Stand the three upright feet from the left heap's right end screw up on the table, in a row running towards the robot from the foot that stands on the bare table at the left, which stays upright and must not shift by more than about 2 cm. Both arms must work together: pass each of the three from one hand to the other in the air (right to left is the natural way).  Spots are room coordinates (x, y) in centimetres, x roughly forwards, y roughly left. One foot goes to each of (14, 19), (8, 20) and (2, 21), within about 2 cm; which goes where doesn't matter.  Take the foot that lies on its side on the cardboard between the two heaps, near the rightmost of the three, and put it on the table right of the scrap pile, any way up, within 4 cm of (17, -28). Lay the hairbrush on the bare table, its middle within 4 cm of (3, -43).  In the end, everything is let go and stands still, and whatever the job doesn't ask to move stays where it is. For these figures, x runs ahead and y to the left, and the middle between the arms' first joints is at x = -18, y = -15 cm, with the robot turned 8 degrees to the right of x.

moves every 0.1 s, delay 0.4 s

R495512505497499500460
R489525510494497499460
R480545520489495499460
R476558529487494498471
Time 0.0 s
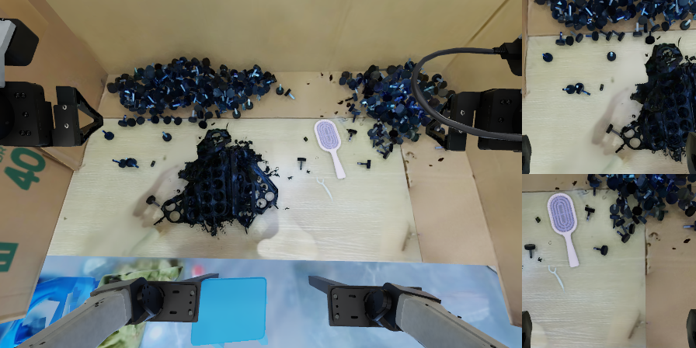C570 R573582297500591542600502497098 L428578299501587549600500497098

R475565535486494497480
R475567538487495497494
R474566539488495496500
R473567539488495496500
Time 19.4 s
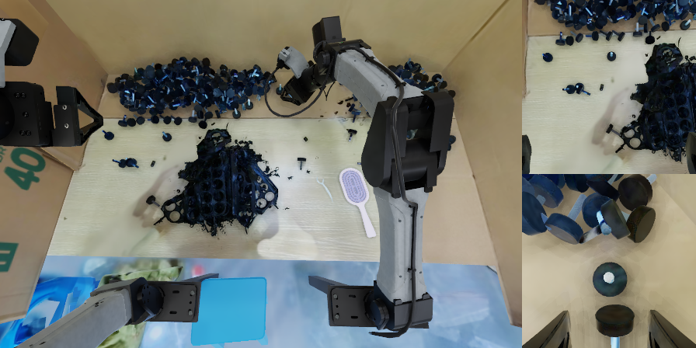C570 R517651369453582531559503580049 L428578299501587549600500497098

R505504500
R505505498499502498500
R504505498
R503504498
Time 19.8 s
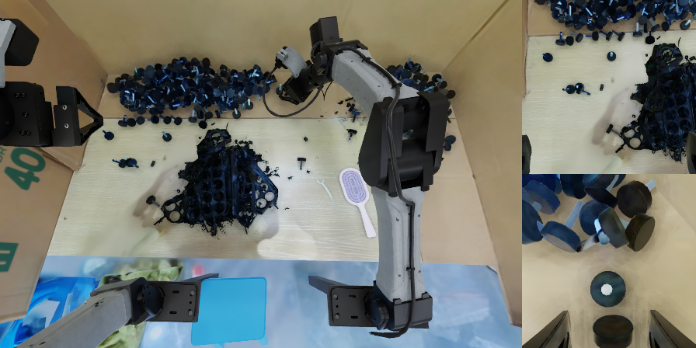C570 R516651370453582533559502580049 L428578299501587549600500497098

R503503498
R502502498
R501502498
hold
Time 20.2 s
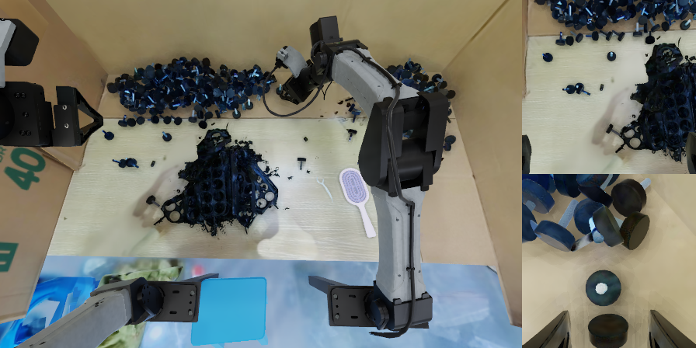C570 R517651370455583533560501580049 L428578299501587549600500497098

R500496502
R500495503
R500495502
R500495502
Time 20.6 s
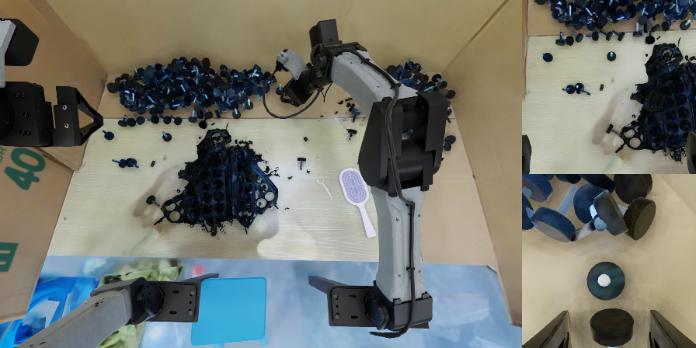C570 R517653369456584532561502579049 L428578299501587549600500497098

R500496501
R500496501
R500496501
R500496500
R499496500
R499496500
R499496500
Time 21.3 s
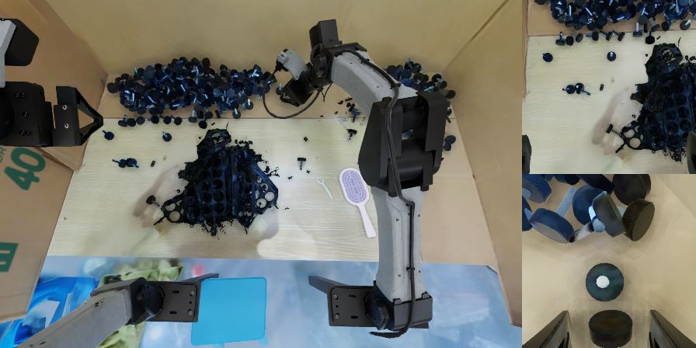C570 R517653370455584532561502579049 L428578299501587549600500497098

R500497500
R500497500
R500497500500500500460
R500497500500499500460
R500497500500499500469
R499497500500499500479
R499497500500500500479
R499497501500500500479
R500484498
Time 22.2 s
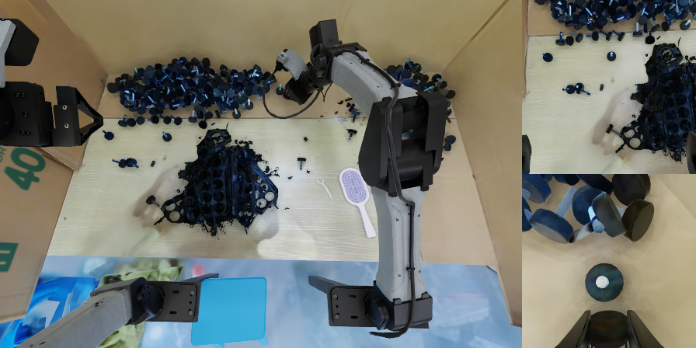C570 R517653370455583532561502579022 L428578299501587549600500497098

R500471495
R499459481
R498449471
R495463448
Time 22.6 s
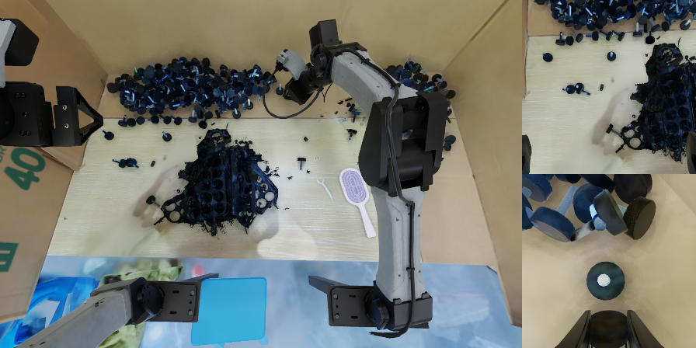C570 R517653369456584532561502579022 L428578299501587549600500497098

R493485433
R491508423
R491516429
R493514439504502500490
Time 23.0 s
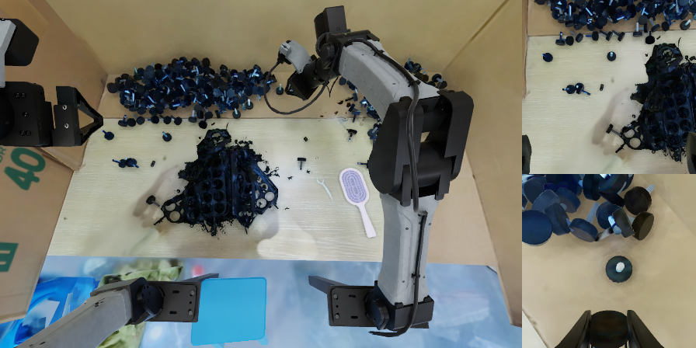C570 R518640364455583533561501579022 L428578299501587549600500497098

R494508447506502500490
R495509465506503501490
R496514478506503500490
R498524493504503500490
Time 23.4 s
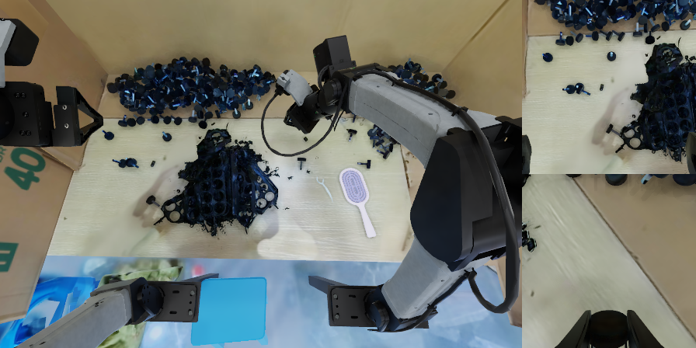C570 R516640335455585527559505581022 L428578299501587549600500497098

R500531499503503499490
R500529504503503499490
R500530505
R500532502
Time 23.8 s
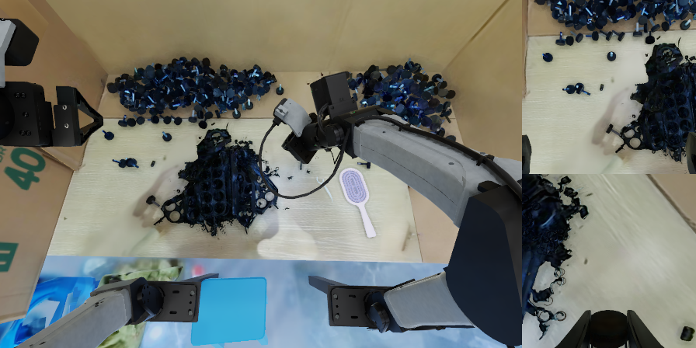C570 R514642321454584530559503581022 L428578299501587549600500497098

R501532500
R501526499
R501521498
R502518498
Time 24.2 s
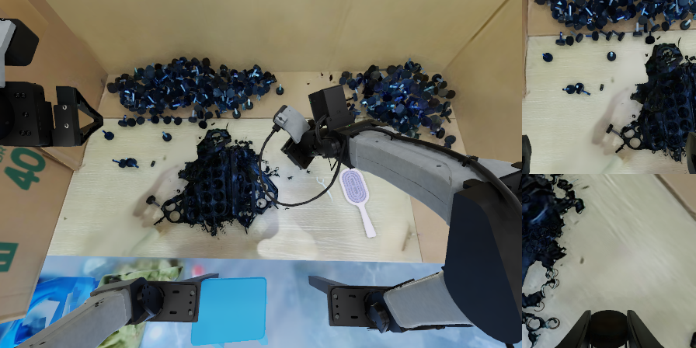C570 R514646321454582533560501580022 L428578299501587549600500497098

R502519496497501498490
R502519496497501498490
R502519495497501498490
R502517495497501498490
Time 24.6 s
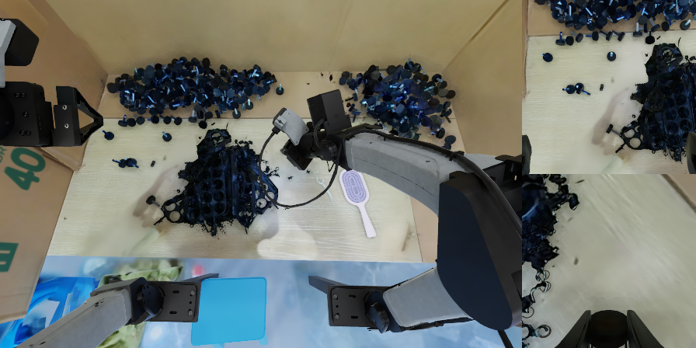C570 R514649322454582534560500580022 L428578299501587549600500497098

R502511497
R500503501
hold
hold
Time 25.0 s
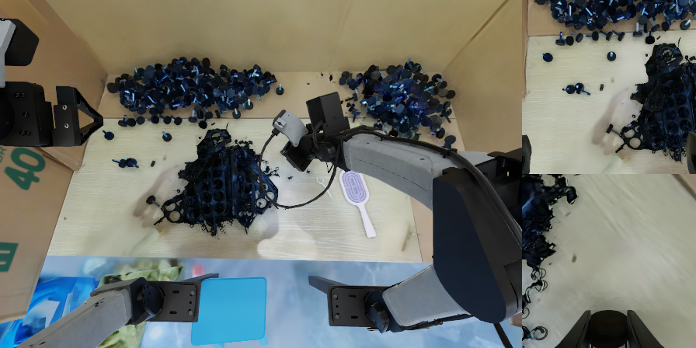C570 R514652321455583533560501580022 L428578299501587549600500497098

hold
hold
R500500500500500500514
R500500500500500500514
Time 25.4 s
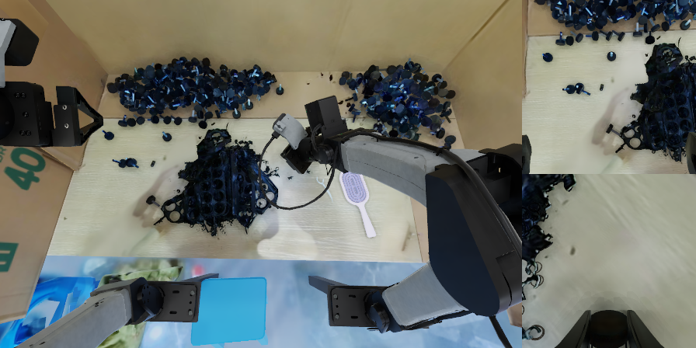C570 R514653321456584533561501580022 L428578299501587549600500497098

R500500500500500500513
hold
hold
hold
R502485498
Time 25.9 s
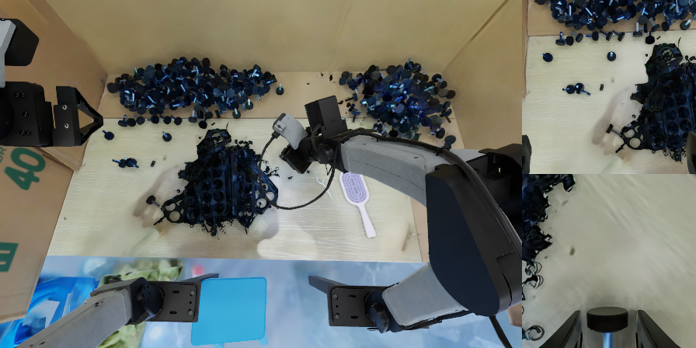C570 R514653321456583533561501579035 L428578299501587549600500497098

R504471497
R501453498501501501480
R497436502503502502480
R481441511510513506488
R468457514514524509500
R455478517516533512500
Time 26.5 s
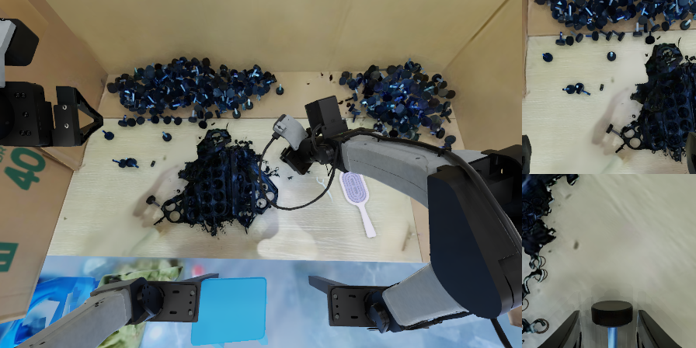C570 R515653320456584531561502579035 L428578299501587549600500497098

R452485526519540514500
R454483540523544517500
R458484548525547518500
R469486554522540516500
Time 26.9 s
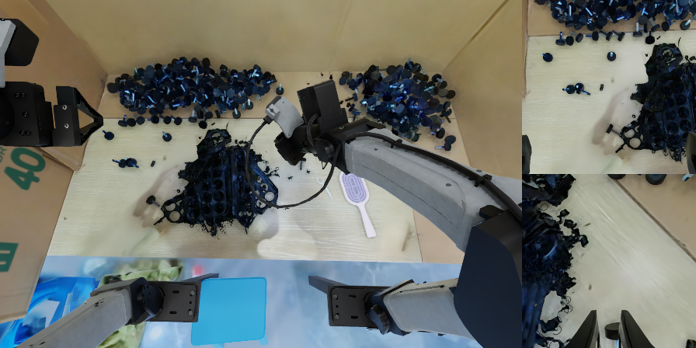C570 R507638322457579544568497573015 L428578299501587549600500497098

R476482558520532515500
R487481555516522512500
R495487548511515508500
R501489531507509505500
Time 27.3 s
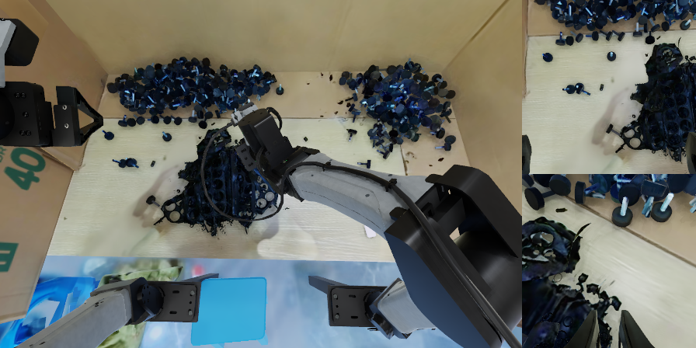C570 R488642327469567567588494547015 L428578299501587549600500497098

R504490520505506503500
R505488512504504502500
R503488510504503502500
R502488510504503502500
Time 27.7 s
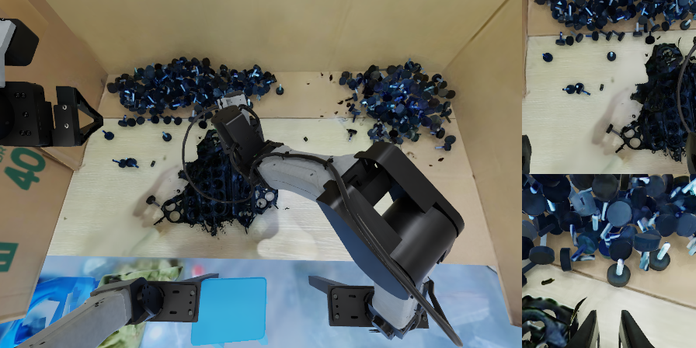C570 R481642340477557579596498529015 L428578299501587549600500497098

R502488510504503502500
R502489509504503502500
R502493506503502501500
R501498502
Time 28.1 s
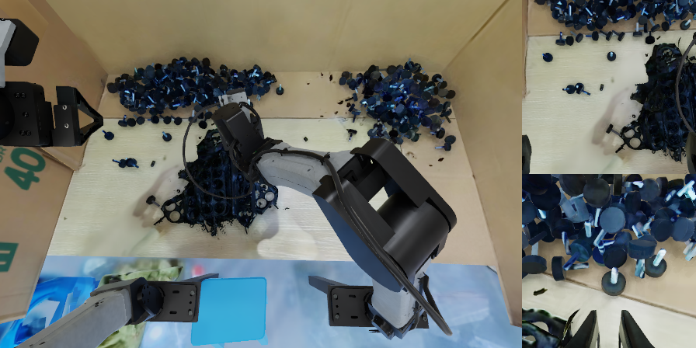C570 R481642342478556580596498527015 L428578299501587549600500497098

hold
hold
hold
hold
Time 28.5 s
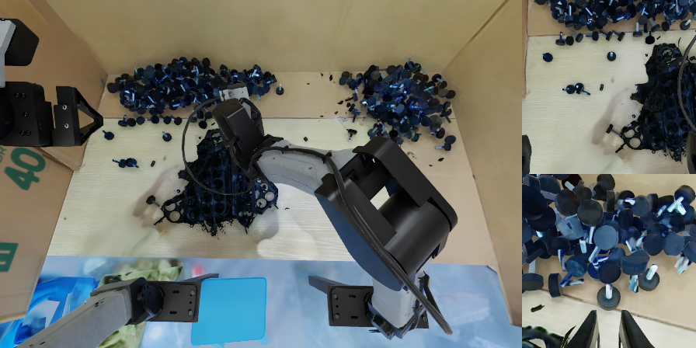C570 R482639344479553582597499525015 L428578299501587549600500497098

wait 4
R498507506
R496513513
R494516518
R495516520
R495512517
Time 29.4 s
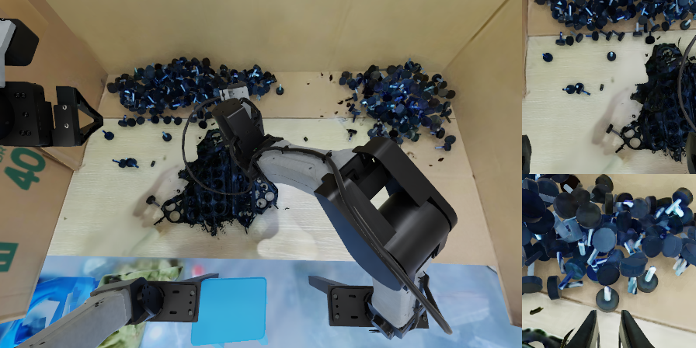C570 R482639344480552583597499525015 L428578299501587549600500497098

R494508514
R494506510
R494506508
R495503506
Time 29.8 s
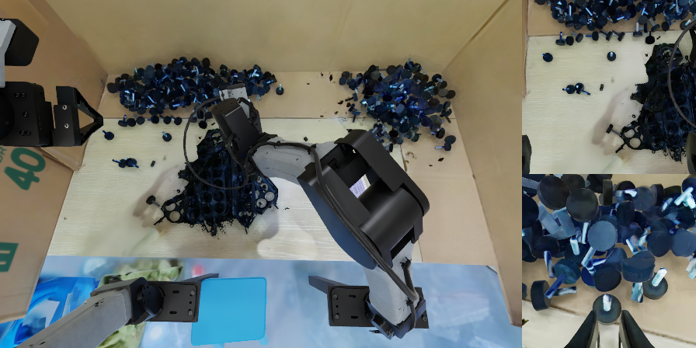C570 R481646349482553583597498523015 L428578299501587549600500497098

R496501503
R497498502
R497497502
R497497501
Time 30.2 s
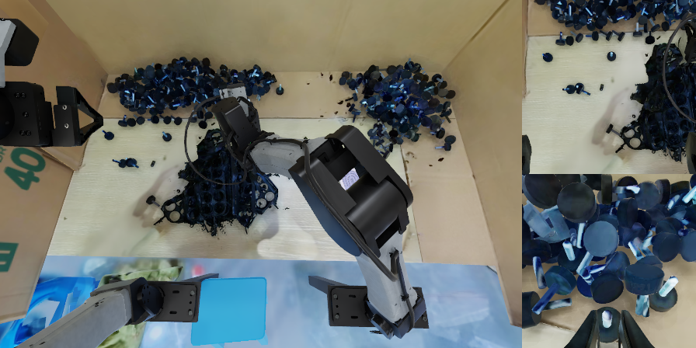C570 R480649352482553583597498523015 L428578299501587549600500497098

R497497501
R498498501
R498498501
R499498501
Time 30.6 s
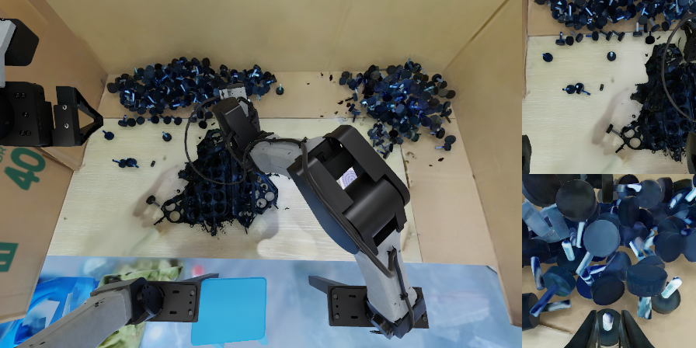C570 R480649353481553583597498523015 L428578299501587549600500497098

hold
hold
hold
hold
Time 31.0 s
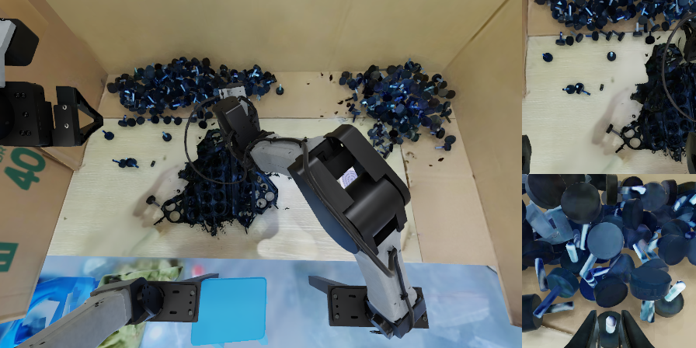C570 R479649353480553582597499525015 L428578299501587549600500497098

R500500500500501500485 L497508499498494498460
R500500500500501500485 L493517499495488497460
R502496493 L488528498492480495464
R504493487 L484534498490473494485
R506479478 L481537498489469494492
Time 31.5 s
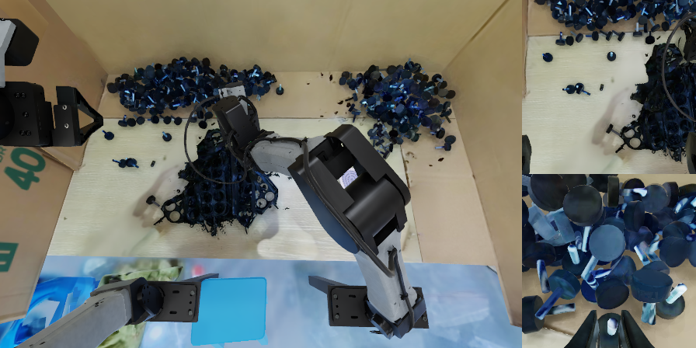C570 R479649353480553582597499525010 L428578299501587549600500497089

R509462471 L480538499489467494500
R495452459502496502497 L480538499489467494500
R480448453505491504497 L479537498489466494500
R462463445506484506497 L479537498489466494500
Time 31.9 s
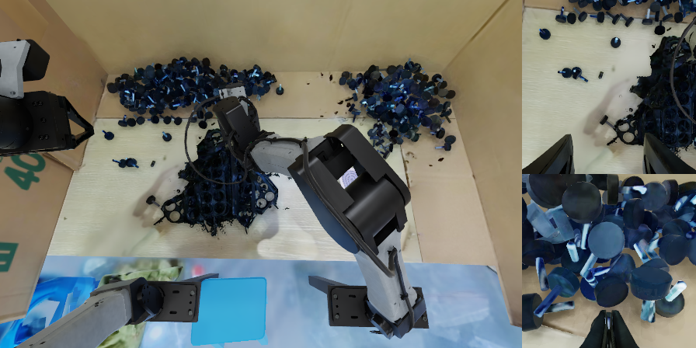C570 R480649352480553582597498525004 L426586298499591541599495513045

R449479442507480506497 L480538497489466494500
R441487440508476507497 L481539496489467494500
R438485441509474508497 L482539495488467495500
R437480443511474510497 L482538495488467495500
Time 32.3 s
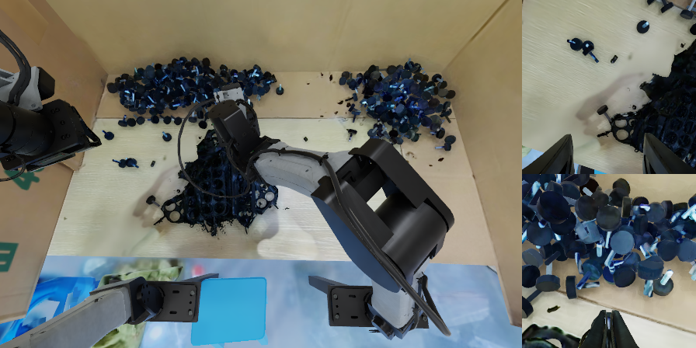C570 R477637341474550582595499531004 L422598297495596528590492543045

R436478443512474510497 L483537495488468495500
R436481442511473510497 L485531494489472496500
R436489440510473508497 L488526493491477497500
R438494443510473507497 L493516493493485498500
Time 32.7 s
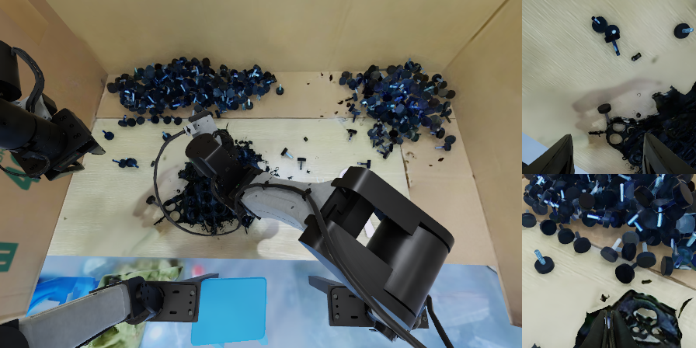C570 R459635322452544576585502553004 L417610297496599515572493569045

R438491446510474508497 L496509493495491499500
R443487462509479508497 L498505493496494500500
R449486475507484507497 L499504493496496500500
R459489491505490505497 L499504493496497500500
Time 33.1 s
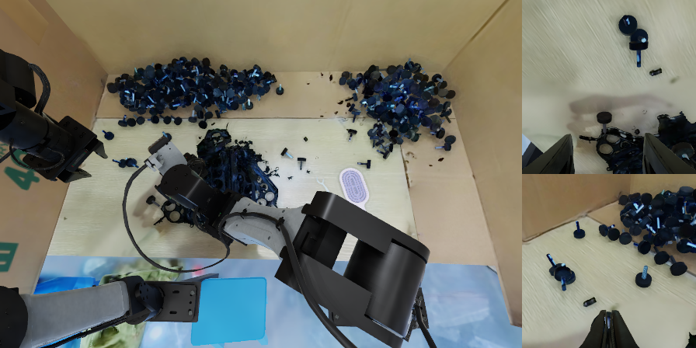C570 R439631304429532563567502574004 L413619298498600506553496585045

R467495499503494502497 L499504492496497500500
R481501499501496500497 L499504492496498500500
R491507496499497498497 L499503493496499500500
R498511494499498497497 L500502494497499500500
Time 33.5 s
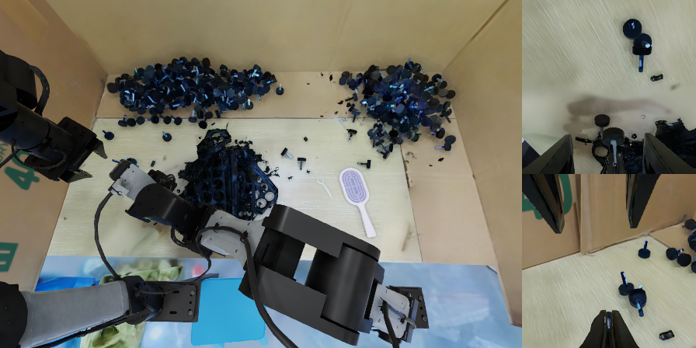C570 R421629294416522550551500586004 L412619298498600505549496587045

R499511494499498497497 L500501496
R499510495499498497497 L500500498
R499510495499498497497
R499509495499499497497
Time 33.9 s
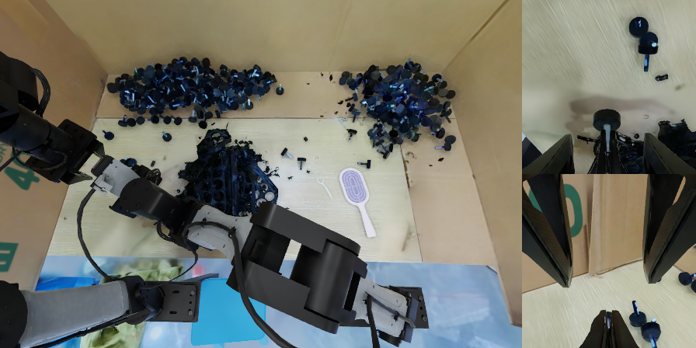C570 R415626295414518548549500587004 L412620297498600503547498588045

R499507496
R499504497
R500502498
hold
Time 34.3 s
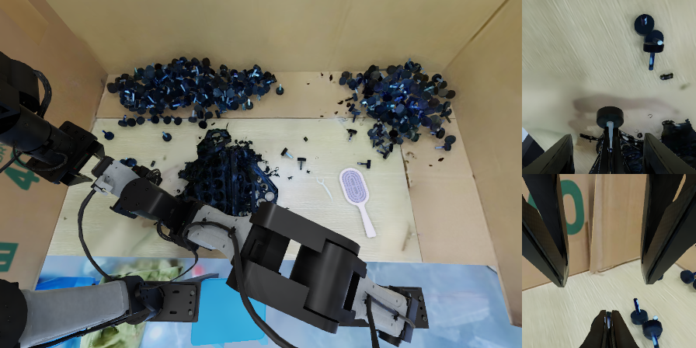C570 R414627295414519547548500588004 L412620296498600501547500588045

hold
hold
L502507499
L505515497
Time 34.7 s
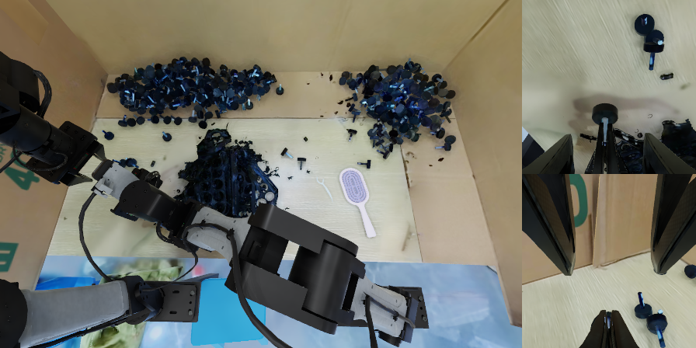C570 R414628294414521546547500588004 L412620296498600501547500588045

L507522496
L507522499
L505516503505501502500
L504511507506501502500
L502507509506501502500
L501506509506501502500
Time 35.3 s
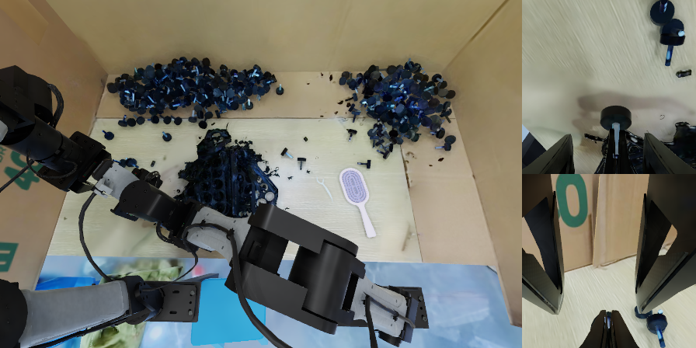C570 R414628294414521546547499588004 L413627293500600497546503589045

L501503508505501502500
L501500507504501502500
L501497507504501502500
L502496506504502501500
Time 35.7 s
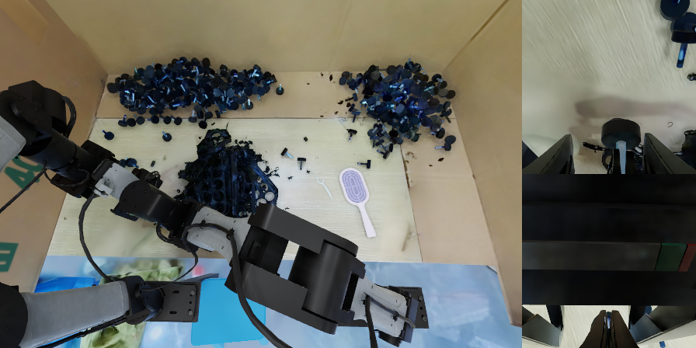C570 R414628294414521546547499588004 L414632292500600497546503589045

L502496505503502501500
L502496505503502501500
L502497504503501501500
L501497503
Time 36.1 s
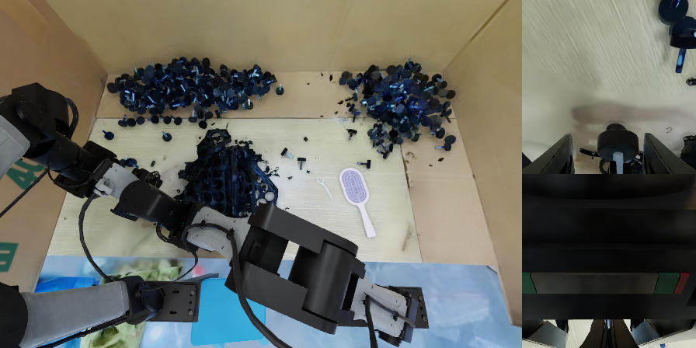C570 R414628294414521546547499588004 L414634293499600499545502589045

L500498501
hold
hold
hold
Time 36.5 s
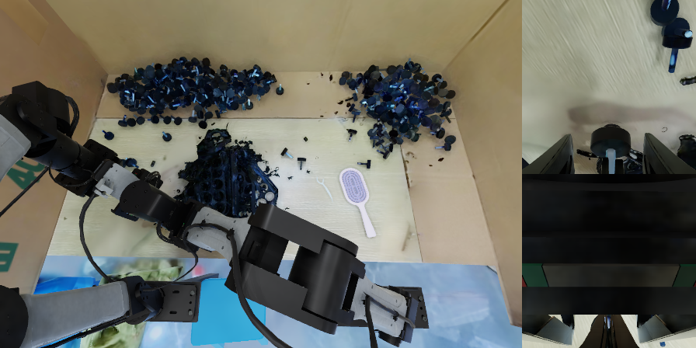C570 R414628294414521546547499588004 L414633294498600501546500589045

hold
L500501500499500500460
L500501500499500500460
L500501500499500500476
L500501500499500500478
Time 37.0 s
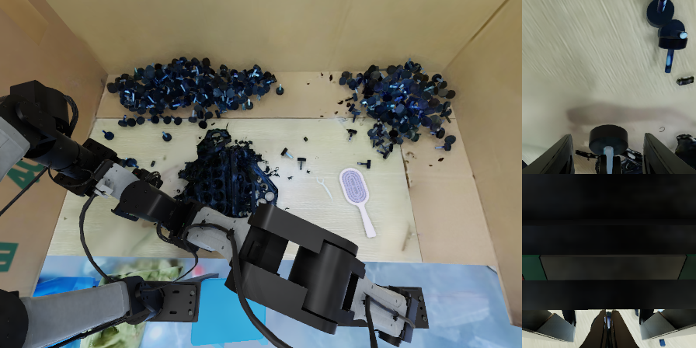C570 R414628294414521546547499588004 L414633294498600502546499589045

L500500500499500500478
L500500500499500500478
R500499501500500500514
R500499501500500500507
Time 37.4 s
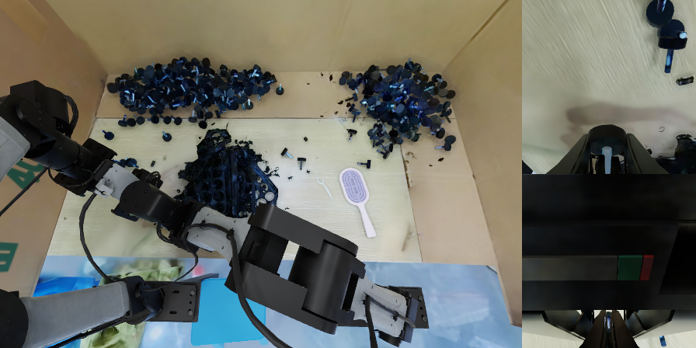C570 R414628294414521546547500588004 L414633294498600502546499589023

hold
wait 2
R510497495
R520495490
R531493487
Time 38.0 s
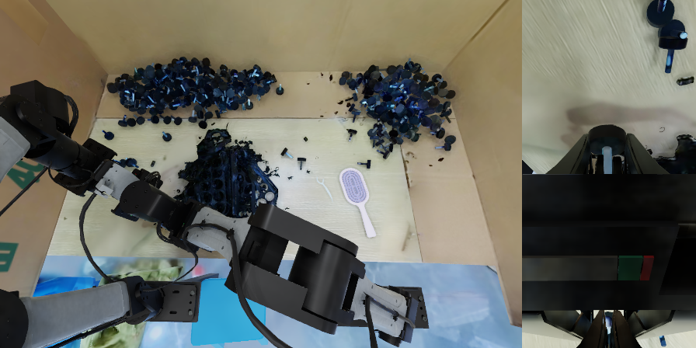C570 R414628294414521546547500588006 L414633294498600502546499589023

R534482488 L498499502
R539468502501504505500 L499499501
R544465514500508505500 L499499501
R553471531499512504511 L496502493499505497490
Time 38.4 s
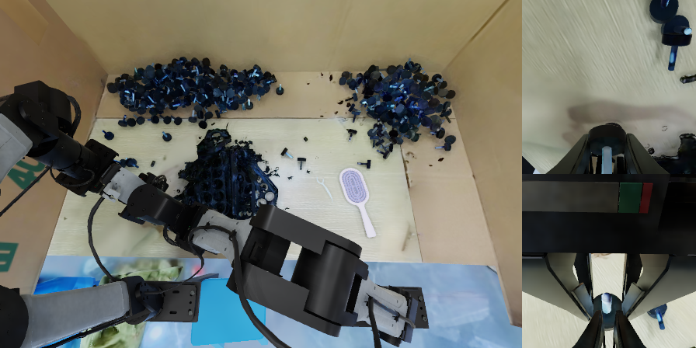C570 R419633292415525546547499588009 L415633293498600500547501588023

R561480545497516502511 L493506484497510495490
R565488552496518500506 L489512471493517491490
R565493551495517499500 L490517460490524487490
R564495548494516498500 L492522451487529484490
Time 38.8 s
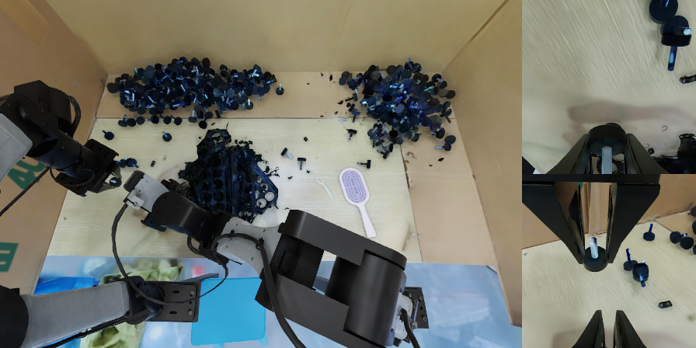C570 R432631290416528547549499587012 L415633293498600500547501588023

R564498547493516497500 L494524448486533482490
R563500545493515497500 L496523451486533482490
R563503543492514497500 L497521455488532483490
R563505542492514496500 L501520465491526485490
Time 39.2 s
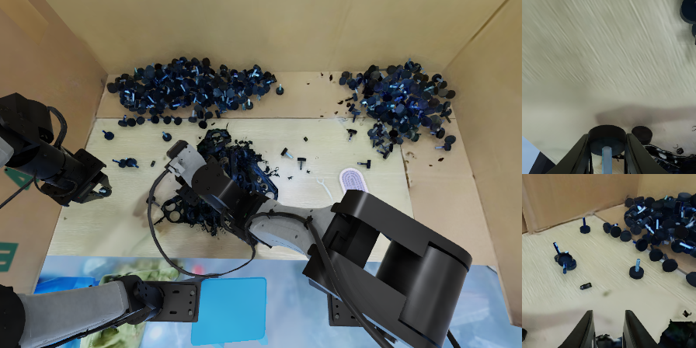C570 R452629306427530561564500577020 L408635286502600495556503583023

R563505541491514496500 L503519472493521489490
R562504541491513496500 L505520481495514492490
R561502542492513496500 L505521488497509494490
R559498544493513497500 L504521492498505496490
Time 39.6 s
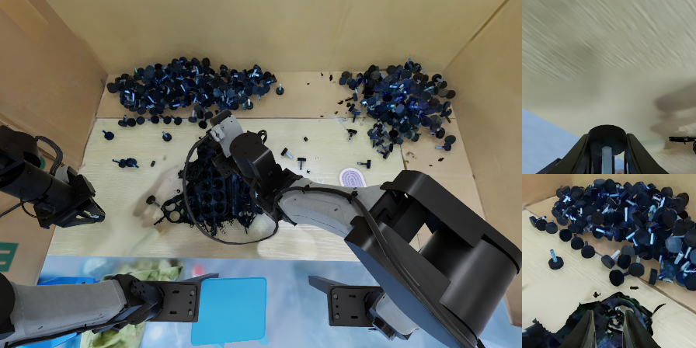C570 R473630323441536572578501563020 L404641273513597481575503566023

R558496545494512497500 L503520494499503497490
R552502544494512496500 L504516494500502498490
R547511543492511495500 L504513495500502498490
R530522539492507495500 L504511495499502497490
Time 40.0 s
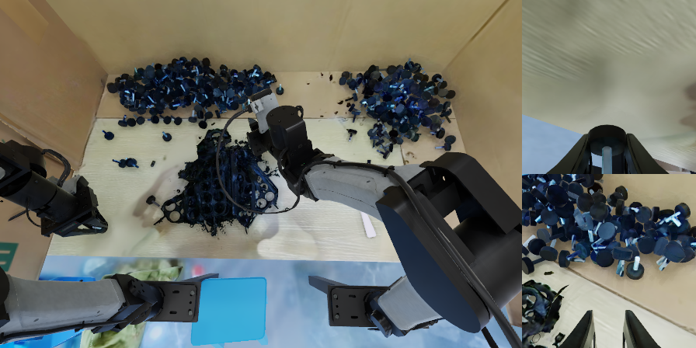C570 R495633338456545578588502548020 L404646269516595475583501556023

R518527536492504496500 L504511495499502497490
R504526529494501497500 L505511494498502497490
R498521524496499498500 L505511493499501497490
R497512514497499499500 L506509493498501497490
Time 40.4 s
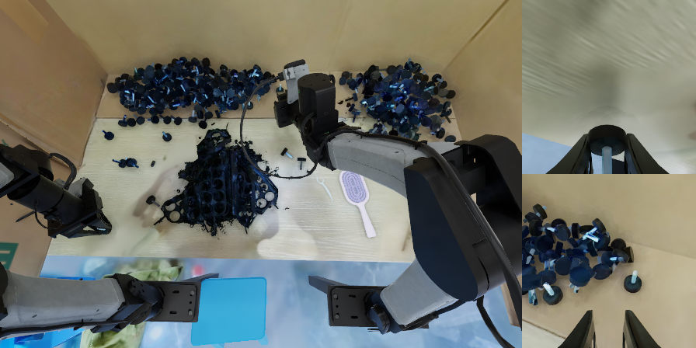C570 R513631354470547583594501534020 L404650269516596475584501555023

R498506507 L506507493498501497490
R499502503 L506505493498501497490
R499501503 L506505493498501497490
R500501503 L506505493498501497490
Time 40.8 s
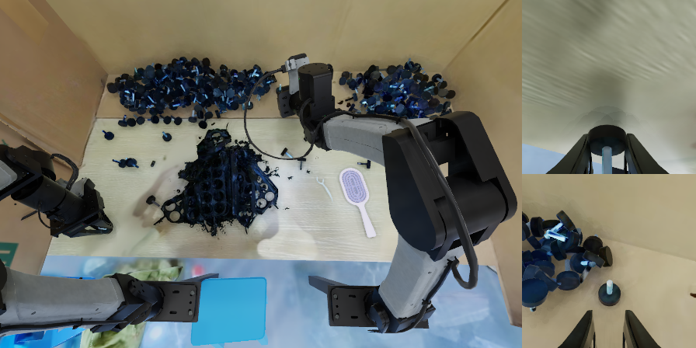C570 R515638363473551582595500531020 L403651269515596475584501554023

R500502502 L506505493498501497490
R500503501 L506504493499501497490
R500504500 L504502496
R501504500 L502501498
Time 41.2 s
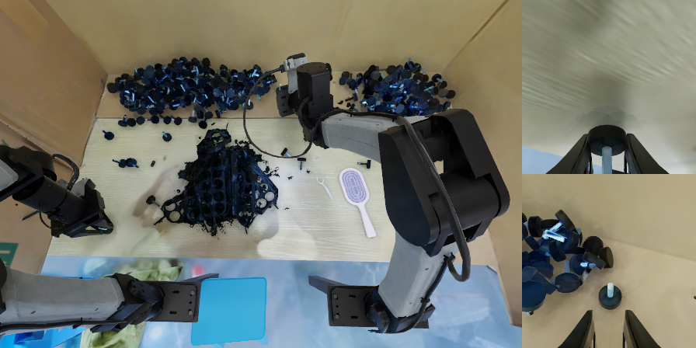C570 R515639364473552581595499532020 L403652269515596475584501554023

hold
hold
R501498501
R501498501
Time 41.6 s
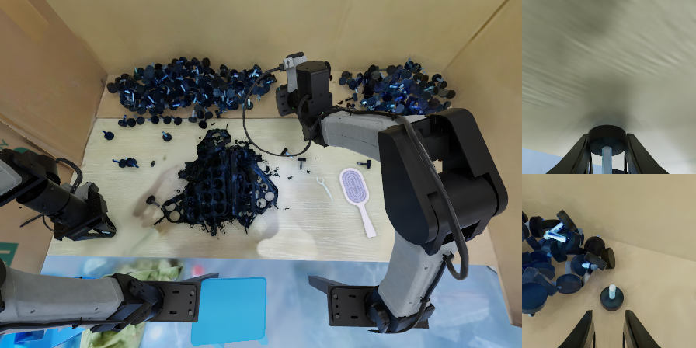C570 R514639365473553580595500532020 L405653267517595473584500554023

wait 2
R498504507 L500499501500500500515
R496509514 L500499501500500500515
R495514519 L500485501500500500513
R495517519 L500471501
R496515515 L502454511503495503507
